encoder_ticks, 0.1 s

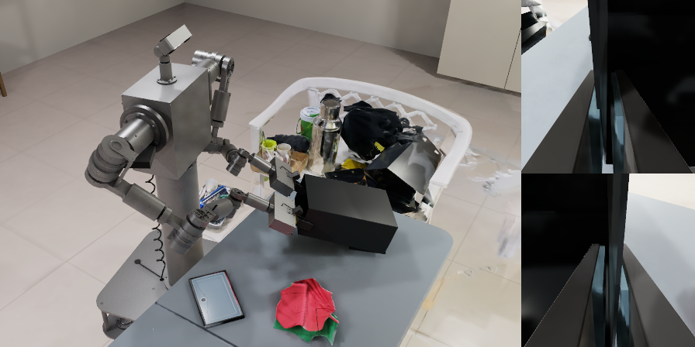R joints 146 -97 -21 67 -8 -60 -76, 513 1 154, 83 29 -48, 33 -94 0, 4. L joints -85 -114 148 -90 67 91 -67, 433 196 155, 72 31 -62, 38 -93 -2, 4. Camera 878 -1468 1406, -29 77 -56, 94 35 0
3710,939,1814,2813,1959,1362,1179,4,1080,752,3736,1023,2815,3083,1281,4

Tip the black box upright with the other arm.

3748,934,1852,2813,2030,1326,1142,0,952,744,3709,1034,2664,3116,1349,0
